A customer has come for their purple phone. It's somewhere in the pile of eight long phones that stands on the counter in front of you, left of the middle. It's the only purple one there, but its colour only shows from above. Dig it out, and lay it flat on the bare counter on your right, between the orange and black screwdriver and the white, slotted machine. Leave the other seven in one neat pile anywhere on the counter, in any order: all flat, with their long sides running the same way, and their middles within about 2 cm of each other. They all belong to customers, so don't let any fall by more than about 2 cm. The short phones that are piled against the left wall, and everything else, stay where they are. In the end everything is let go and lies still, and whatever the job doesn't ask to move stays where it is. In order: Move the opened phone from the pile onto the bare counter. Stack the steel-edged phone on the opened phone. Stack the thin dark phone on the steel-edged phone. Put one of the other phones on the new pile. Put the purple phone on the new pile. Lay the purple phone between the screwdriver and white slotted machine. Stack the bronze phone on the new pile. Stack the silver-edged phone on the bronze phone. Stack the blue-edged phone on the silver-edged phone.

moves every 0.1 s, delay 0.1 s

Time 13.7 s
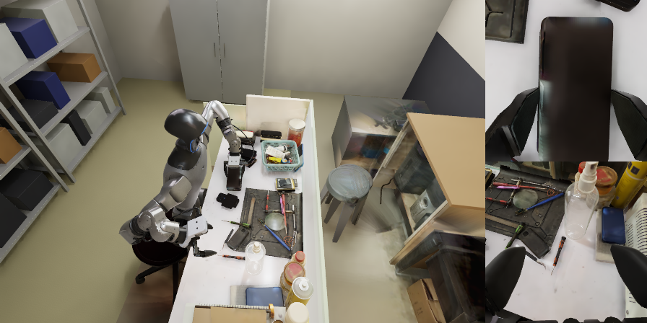C547 R480696347579559516517503402082e412687352 L492744453497588452400499504068e471674500

L499502501500501499515
L499502501501501500510
L499502502
L499502502
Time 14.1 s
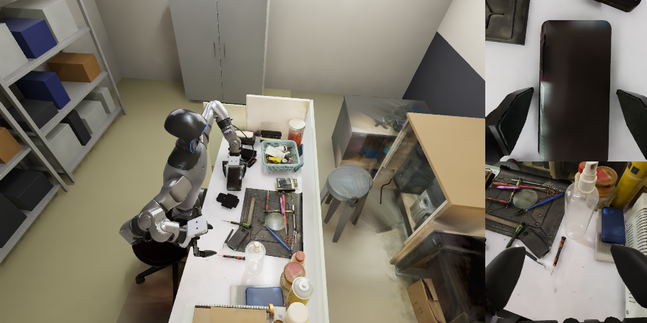C547 R480696347579559516517503402082e412687352 L492744452498587451400500505081e471674500

L499502502
hold
hold
hold
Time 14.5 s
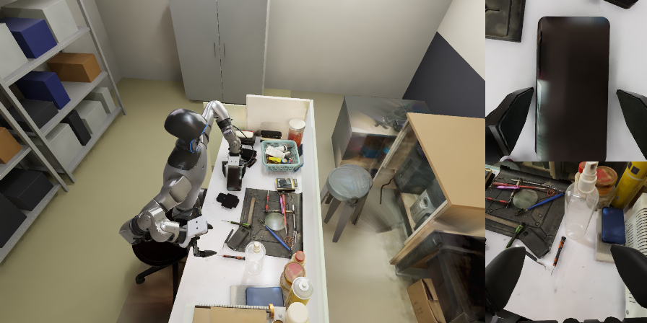C547 R480696347579559516517503402082e412687352 L491744453497588452400499505081e471674500

hold
L501488501
L501476501500499500500
L502469508500492499500
L503470516501487500500
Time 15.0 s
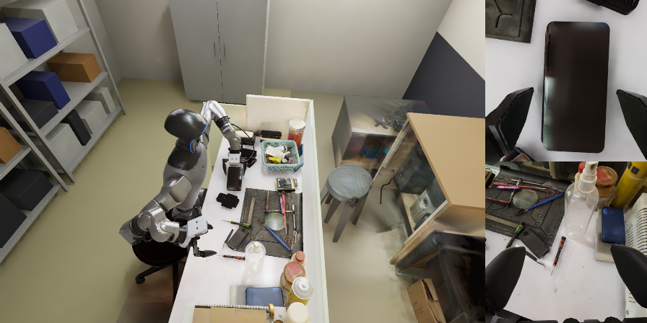C547 R480696347579559516517503402082e412687352 L492739454500588452400501502081e466676502

L507479532502474501500
L511488542502466501500
L512494550502459502500
L514496553502457502500
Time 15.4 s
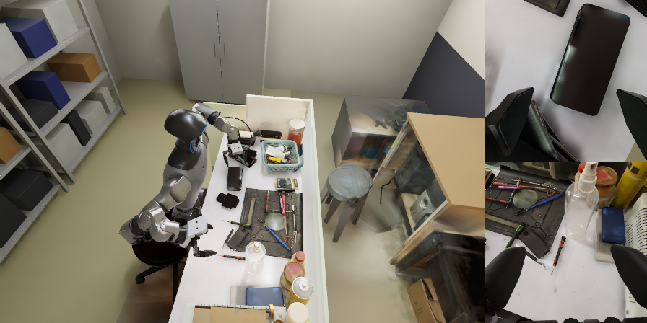C547 R480696347579559516517503402082e412687352 L496733466516588456405502469081e452680504

L514496553502458502500
L513496552501458502500
L510496541501467502500
L507497531500475502500
